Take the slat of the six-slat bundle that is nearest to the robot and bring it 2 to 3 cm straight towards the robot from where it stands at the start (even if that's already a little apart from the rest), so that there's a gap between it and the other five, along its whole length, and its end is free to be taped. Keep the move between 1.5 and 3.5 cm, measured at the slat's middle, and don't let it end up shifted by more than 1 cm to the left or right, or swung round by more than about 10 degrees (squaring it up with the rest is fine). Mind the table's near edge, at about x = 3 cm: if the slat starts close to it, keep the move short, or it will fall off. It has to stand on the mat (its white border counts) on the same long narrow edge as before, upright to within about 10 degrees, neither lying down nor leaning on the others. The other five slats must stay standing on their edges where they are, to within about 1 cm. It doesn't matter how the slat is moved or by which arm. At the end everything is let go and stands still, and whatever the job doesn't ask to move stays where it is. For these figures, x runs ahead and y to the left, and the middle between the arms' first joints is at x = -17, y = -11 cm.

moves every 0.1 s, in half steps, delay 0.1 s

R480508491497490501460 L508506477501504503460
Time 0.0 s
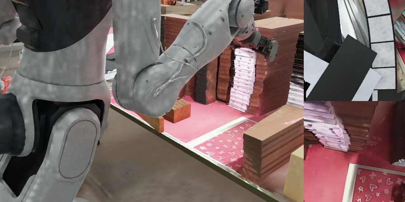C523 R578562497550558564577502437121e493557407 L445562606575562524531499405121e373543519

R457516483496480500460 L516512456500508504460
R445524471491474500460 L523518439499512506460e468482475
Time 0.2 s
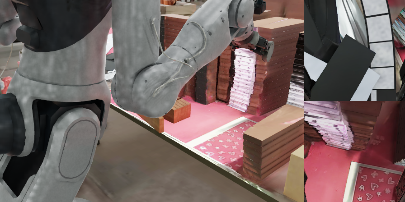C523 R575563496547559566581502441099e493557405 L446562603575562523530500405098e373543517

R440528468490470501460 L523522435499512506460e461476476
R453524473491478500460 L516520443499512506460
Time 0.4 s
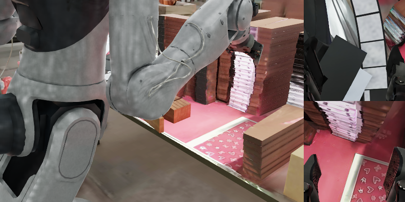C523 R569565494539561569587501450070e491556399 L449564597574564520526500403069e370541515

R454526472491478500460 L518520444499510506460
R441528474493472501460 L523522439501510507460
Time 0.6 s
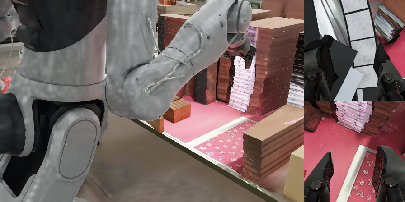C523 R564567491534563570590499457040e489554394 L450566591574565517522501403038e368540513

R453526473493478501467 L520520445500510504468e468476487
R451528472493478501484 L520520445500510504486e460468494
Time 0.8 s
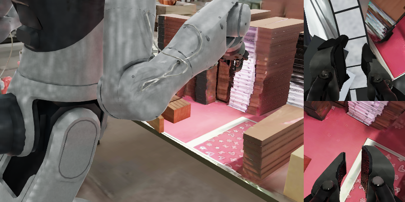C523 R558570489527564572594498466008e488552389 L453568586573567515519501402007e367539510

R444530473493472501500 L518528436500514509500
R450530474491476500500 L519522442499512506500
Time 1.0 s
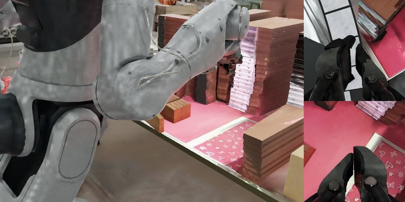C523 R552573487520566573597498475000e487550385 L454570580572568513515502401000e364537509

R450530474491478500500 L520522445500510504500
R444532473493474501500 L523526439500510504500e479480497
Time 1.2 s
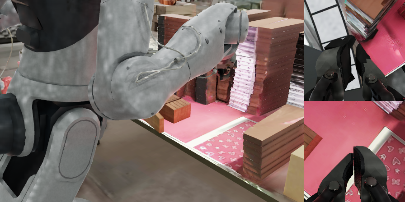C523 R547576484514568572599497484000e486548381 L456572575571570510512502401000e363536508

R450530474493476501500 L521524443498510503500e471474507
R450532474493476501500 L517528441498512508500
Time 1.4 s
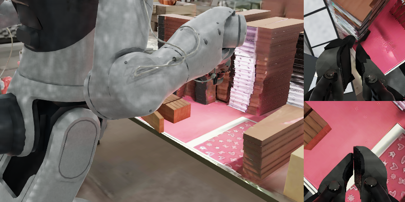C523 R542578482507569572600497493000e486545378 L459575569570571508509502400000e362535507

R444536473493474501500 L521530438499512506500
R449538473490476501500 L521526443500512504500
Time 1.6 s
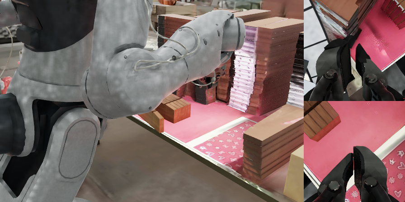C523 R536581480501571571600496503000e485543375 L461578563569573505504502400000e360533507

R449538473490476501500e528464458 L521526443498510503500e489488507
R444540473493474501500e538458453 L523530439500510504500e487488511
